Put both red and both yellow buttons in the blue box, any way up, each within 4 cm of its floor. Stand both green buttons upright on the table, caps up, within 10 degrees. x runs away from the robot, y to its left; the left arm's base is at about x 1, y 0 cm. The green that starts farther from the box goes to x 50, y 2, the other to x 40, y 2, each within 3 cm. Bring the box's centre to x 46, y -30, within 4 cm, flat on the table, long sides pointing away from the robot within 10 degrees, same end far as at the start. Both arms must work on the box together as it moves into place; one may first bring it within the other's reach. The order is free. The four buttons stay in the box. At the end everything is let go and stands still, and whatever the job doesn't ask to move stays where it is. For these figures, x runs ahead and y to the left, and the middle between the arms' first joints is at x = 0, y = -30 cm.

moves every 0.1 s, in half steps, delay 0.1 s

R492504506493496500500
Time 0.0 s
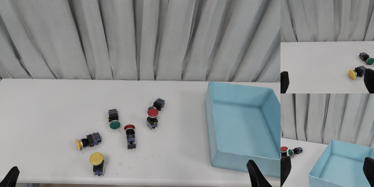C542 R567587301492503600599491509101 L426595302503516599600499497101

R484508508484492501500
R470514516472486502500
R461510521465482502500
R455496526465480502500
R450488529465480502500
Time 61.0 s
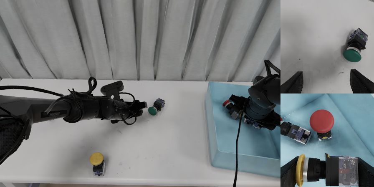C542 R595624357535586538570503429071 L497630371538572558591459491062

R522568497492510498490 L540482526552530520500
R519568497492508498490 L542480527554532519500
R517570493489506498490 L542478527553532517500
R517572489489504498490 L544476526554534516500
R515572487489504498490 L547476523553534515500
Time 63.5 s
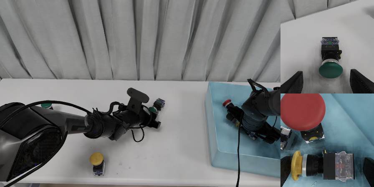C542 R599638358538587533566500425100 L512634378551547572582500442062

L501496502
hold
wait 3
R497474499 L507500507
R495448496 L516500513
R492420496 L521506520
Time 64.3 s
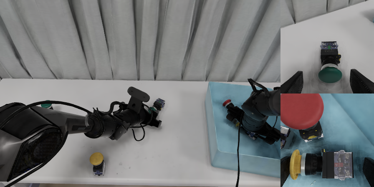C542 R599637357538587531565499424100 L513632379552545573582500442062

R489402502 L521516520
R490396507504496499500 L518524519496498501500
R491398508504496499500 L516526520
R492398510504496499500 L516524520
R493398512504496499500 L517520522
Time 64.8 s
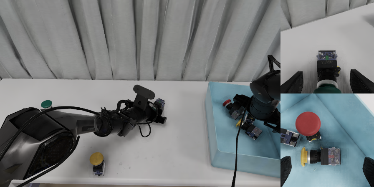C542 R598619355538588529564498423100 L518634385552543574582500443062

R493426512506496498500 L516520523
R495456513506494498500 L516520523
R495478513506494498500 L515520522
R496482515506494498500 L515518522
R497482517506496498500 L515518522
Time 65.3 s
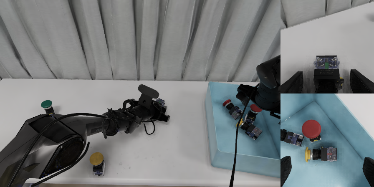C542 R598612355537588529564498423100 L522638390552544574582500443062

R497482517506496498500 L516516523
R497484514506496498500 L510510515
R498490508 L504502507
R500494507 L500500500497500502460
R500496507 L499500498498500501460
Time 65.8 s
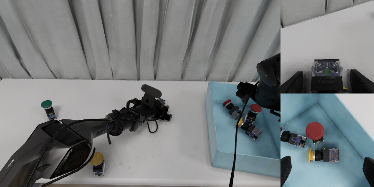C542 R598611356537588531565499424100 L524641393552544574582500443055

R501496504 L499500498498500501460
R501498504 L499500498498500501465
L499500498498500501465
L499500498498500501465
L496486493
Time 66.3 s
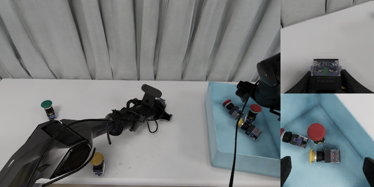C542 R598610356537587532565500424100 L524641393552544573582500443036

L493474490
L493476490
L496468493
L497462495
L497458495
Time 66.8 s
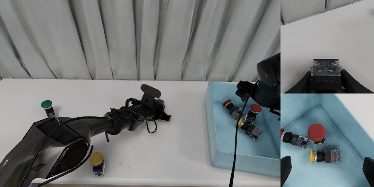C542 R598610357537587532566499425100 L523640391551547572582500443036

L498458497
L498460497
L498462497
L498462497
L499466498
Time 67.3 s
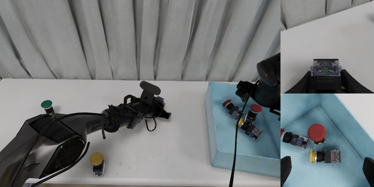C542 R598610357537587532566499425100 L522636390551547572582500443036

L500472500
L500478500
L498482501
L501482502
L501482502
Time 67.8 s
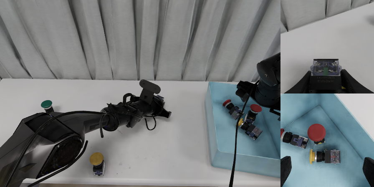C542 R598610357537587532566499425100 L522634390551547572582500443036

L501486502
L499492503
L499496503
hold
hold
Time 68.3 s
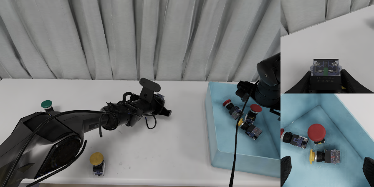C542 R598610357537587532566499425100 L522632390551546573582500443036

hold
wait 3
R482498495500494500500
R466498489500490500500
R440498483497482499500
R423500475496476501500
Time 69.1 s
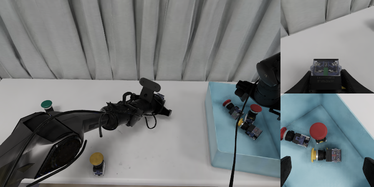C542 R595609356537587533568500426100 L522632390551545573582500443036

R414500474496474501500 L486502493498502508490
R412502470496472501500 L471502489496502515490
R412504470496474501500 L446502481495504525490
R412506470496474501500 L425504478494504533490
R412506470494474502500 L411508476493504539490
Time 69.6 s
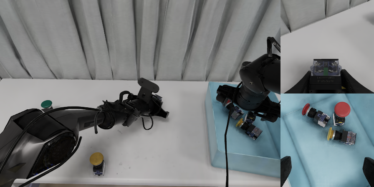C542 R576607351530587540582498443100 L517631387549551571580507440036

R414506469493474500500 L407512474491504540490
R413508467493474500500 L408514471491504540490
R415510464493476500500 L409518470488506539490
R415512461490476500500 L408520468488506539490
R418512461490476500500 L407524466488506539490
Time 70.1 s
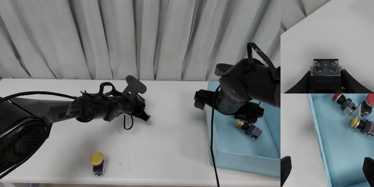C542 R560605348522587545591499459100 L501629382539562568574522437036

R418514461490476500500 L406528465485506539490
R418516461489476498500 L406530465484506537490
R418518461489476498500 L405532463481508537490
R418516461489476498500 L405532460480508535490
R418516464492476498500 L404536459479508533490
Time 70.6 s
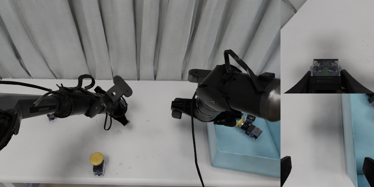C542 R540605341512588546598497479100 L482627376527573563562537430036

R417516467492476498500 L406536457479506533490
R417518470491476497500 L406540455476506533490
R417522470491476497500 L405540453476506533490
R415526468491476497500 L405542453475508534490
R415526468491476497500 L404544451475508534490
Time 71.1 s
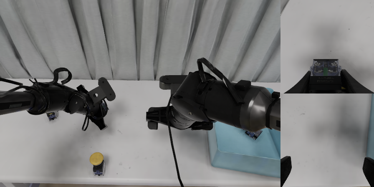C542 R525605337504588547600497496100 L467626371518580558552542426036

R415524468491476497494 L403544450472506534490
R415524468491476497494 L402546448472506534490
R417524467489474495494 L402546445469506533490
R417524467489474495500 L401548444468506534490
R431524469491474494495 L416548448466508532490
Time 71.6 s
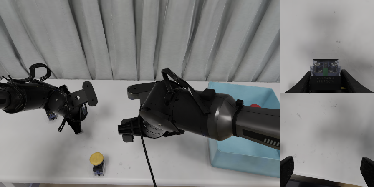C542 R507606332496589545599497515093 L450625366506585552539546420036

R444522475492476496500 L429548452466510532490
R457520479492476496495 L441546453467512530490
R460516481492476498500 L446544457467514530490
R460516481492474498494 L448542458467514530490
R459514482493474500500 L449540460467514530490
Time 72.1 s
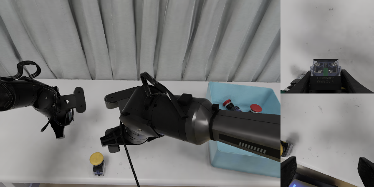C542 R497608328491591541594495533084 L439626361496590544524544413036

R457514483494474502495 L449542460465514531490
R454514483494474502500 L448542458465514531490
R454514483494474502495 L446544457463514530490
R454512483494472502500 L445548455461512531490
R454512483492472503495 L444552453458512531490
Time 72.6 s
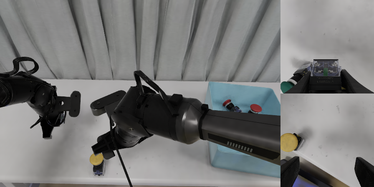C542 R490610326485592537586494550076 L433625360487591538506539408036

R454512483492472503500 L446556452456512532490
R453514481492474503500 L445556451454512531490
R452514482492474503500 L444556449454512531490
R452514482493474504500 L442558447453510530490
R453514481493474504500 L442560447453508530490
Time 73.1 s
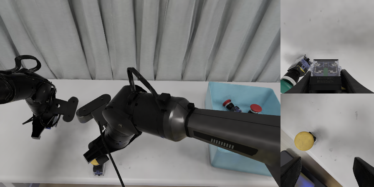C542 R483611325479593530574495567072 L427627358478593530490528405036

R464510483493484504500 L454554449458504524490
R465510485493486504500 L458554449461500521490
R467510486493488504500 L459556450462498519490
R468510485493486504500 L459556450462498519490
R475508485492492506500 L464552450465496516490
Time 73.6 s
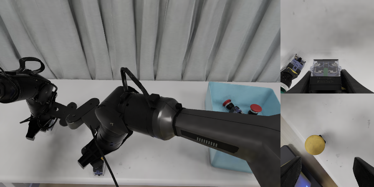C542 R478613324476593526565495576072 L423630358473593524482519404036

R478510486492492506500 L466552450465496516490
R478512489492494506500 L469554451466494514490
R479516490493494504500 L468556449464494515490
R480516492495494506500 L470556448464496515490
R481510493495496506500 L470550448467494515490
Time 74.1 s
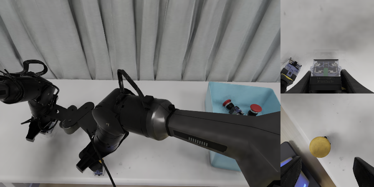C542 R476616323475594523559496580072 L422633358472594521480516403036

R483504492494500509500 L471542450468494514490
R486500493493502507500 L471538450470494513490
R488498493494504509500 L472538449470494513490
R489500495495504506500 L472538449470494513490
R489500495495504506500 L472538449470494513490
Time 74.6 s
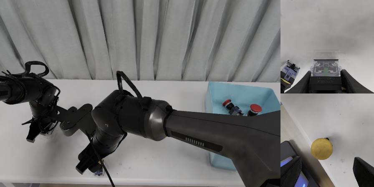C542 R475617323474594522558497582072 L422635357471594519480514403036

R491500494496502505500 L473530453473494511490
R493498497 L479518461480494509490
R496498498 L485508471486496507490
L491504480491498504490
L495502489495498503490
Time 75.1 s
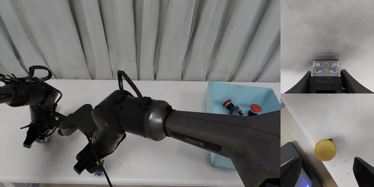C542 R474617322472594521559500581072 L419638352466594509482502402036

L497502492
L498502494
hold
hold
hold
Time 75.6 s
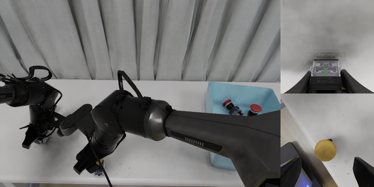C542 R474617322472594521559500581072 L418638352465594508482501402036

L501502497497500499527
L502500499499500498527
L500500500500500500522
L501500502500500500505
hold
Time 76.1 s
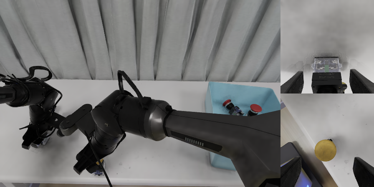C542 R474617322472594521559500581072 L418638351465593507482501402062

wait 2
L506484501
L510470500
L515446497505500497500
L523424494510502493500
L524412486516494484500
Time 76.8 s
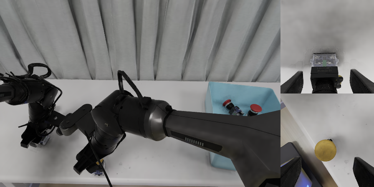C542 R474617322472594521559500581072 L419633350466594507483502401062

L525412476518486476500
L519422463518480469500
L515430454517476464500
L507436447516472463500
L508442444516470463500
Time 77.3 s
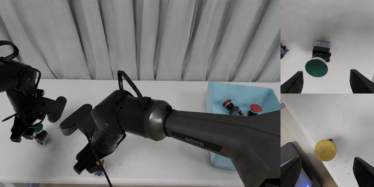C542 R474617322472594521559500581072 L422617344480597515496514401062

L508454448513470462500
L509464456511470463500
L511476466509470463500
L511482473510472464500
R497506502 L511486478509470463500
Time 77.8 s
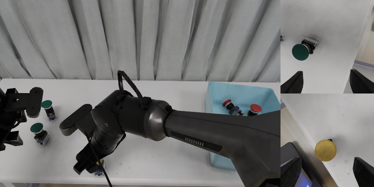C542 R474617322472594521558500581072 L422608333498598518521518404062

R494510502 L511488480509468460500
R491520504 L512490482509466460500
R487530506 L515490483509464460500
R486536507 L513492484509464460500
R487534509 L513492487509462460500
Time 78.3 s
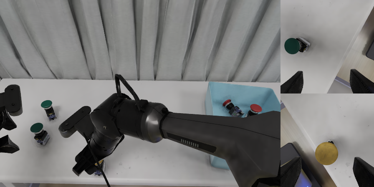C542 R473619322472594521558500581072 L422605326515596524545514412062

R485532510 L513494487511462459500
R485530510 L514494488511460459500
R485530510 L513494491511460459500
R485530510 L510492493512458461500
R488520508 L509494503510470469500
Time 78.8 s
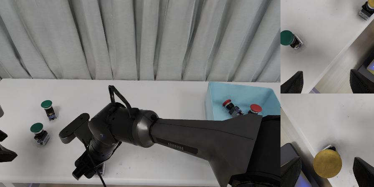C542 R471626324472594520558500582072 L423604319529590533568505427062

R492508506 L509496513508482480500
R495500503499500503460 L507498522505490487500
R496498505499500503460 L507498522505492489500
R498498504501500502460 L507500522505492489500
R498498504501500502463 L507500522505492489500
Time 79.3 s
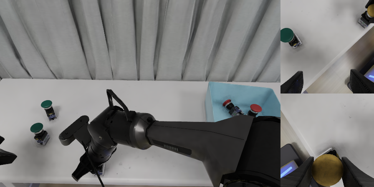C542 R470629324472594520558500581036 L424603317532587537573502432062

R499498506500500500465 L505500518503492491500
R499498503500500500465 L502502513501494494500
R499498503500500500465 L500504507
R503484501 L499502503
R504472499
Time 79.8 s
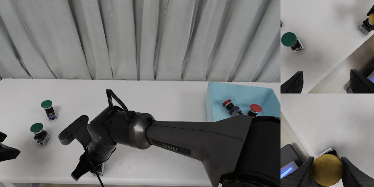C542 R470628324472594520558500581036 L425603320534585540575501434062

R506474498
R507468496
R505464497
R505462497
R505464497
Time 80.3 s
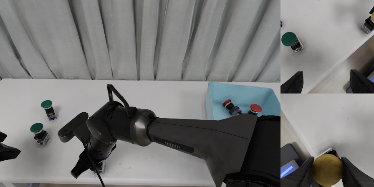C542 R470625324472594520558500581036 L425603320534585540576500435062

R505466497
R505468497
R505468497
R505470497
R503478498
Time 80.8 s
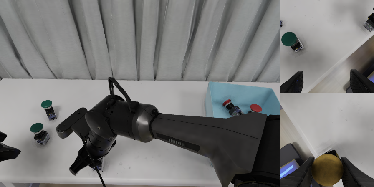C542 R470621324472594520558500581036 L425603320534585540576500435062

R503482498
R503486498
R503486498
R503486498
R502488499
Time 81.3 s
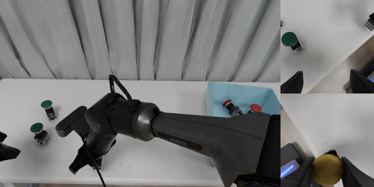C542 R470620324472594520558500581036 L425603320534585540576500435062

R502492499
hold
hold
hold
hold
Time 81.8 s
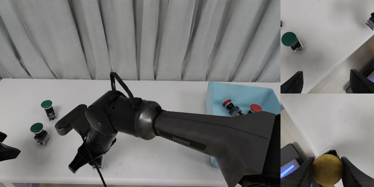C542 R471618324472594520558500581036 L425603320534585540576500435062

R519496504500504500490
R537492509500506500490
R562486513500510500490
R576486516500512500490
R579486517500512500490
R579486517500512500490
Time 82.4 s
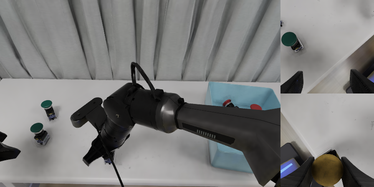C542 R481614326473594522563500578036 L425603320534585540576500435062

R579486517500512500490
R579488517500512500490
R579490517499512498490
R581492515499512498490
R582496514496510498490
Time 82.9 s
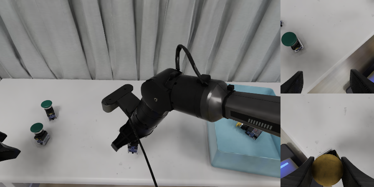C542 R498608330474593526570500572036 L425603320534585540576500435062

R583498512496510498490
R583500512495512496490
R582500510495512496490
R582500510493512497490
R582502510493512497490
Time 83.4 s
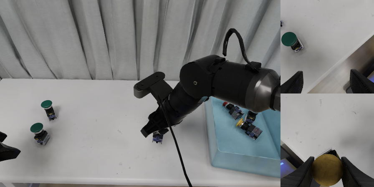C542 R515602334476593529576499565036 L425603320534585540576500435062

R582502510493512497490
R580502511493510497490
R580504511493510497490
R578504512492510498490
R578504512492512498490
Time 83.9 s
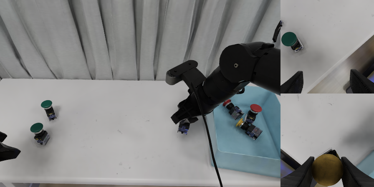C542 R533596338479592532581499558036 L425603320534585540576500435062

R578504512490512500490
R577502513493512500490
R576502516493512500490
R576508519494510502490
R576514519494510502490
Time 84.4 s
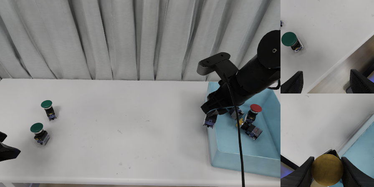C542 R551593340483593532586499550036 L425603320534585540576500435062

R574524520494510502490
R574534520492512503490
R571548519492512503490
R568562522491512504490
R555568521492512503490
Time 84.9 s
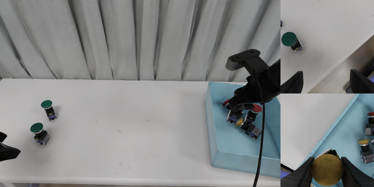C542 R569594344486593535591498542036 L425603320534585540576500435062

R543572517492512506490
R531568513492512506490
R522564511492512506490
R518562509492514506490
R516562509492514506490
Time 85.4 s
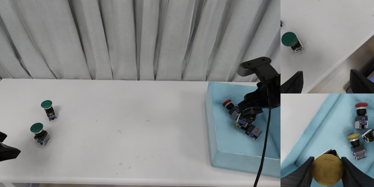C542 R577600346488593536593498536036 L425603320534585540576500435062

R516562509492516506490
R517562508492516506490
R516564506492518506490
R516566506493516504490
R513566505492516503490
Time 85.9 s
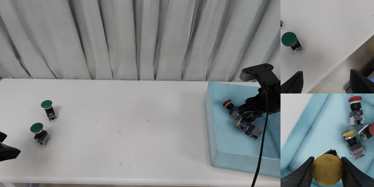C542 R581606347491593537596498528036 L425603320534585540576500435062

R513566505492516503490
R512566504492514503490
R511568502492512503490
R508568502492510503490
R507568503492510503490
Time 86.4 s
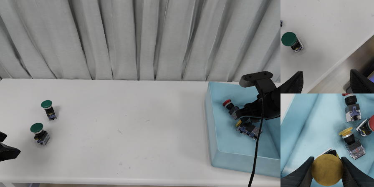C542 R583613348494593537598498521036 L425603320534585540576500435062

R504566502492508503490
R503562501492506503490
R501558497492504503490
R498548497492504503490
R498546497493504504490
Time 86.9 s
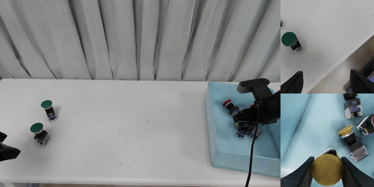C542 R584619349495593537598498518036 L425603320534585540576500435062

R496548498493504504490
R496550498493502504490
R497552495492502503490
R497546495492502503490
R497540495492502503490
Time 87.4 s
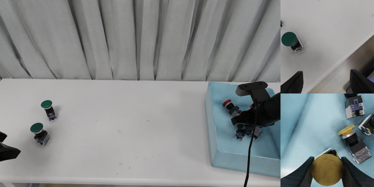C542 R584622350495593537598499517036 L425603320534585540576500435062

R496534493492502503527
R496532493493502504527
R496532493493502504521
R496532493492502503500
R497528492494502502500
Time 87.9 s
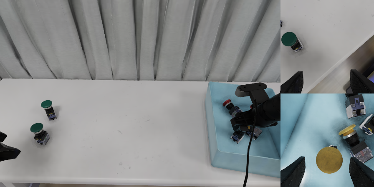C542 R584623350494593537599499517061 L425603320534585540576500435062

R498520494
R498510497
R497504499
hold
hold
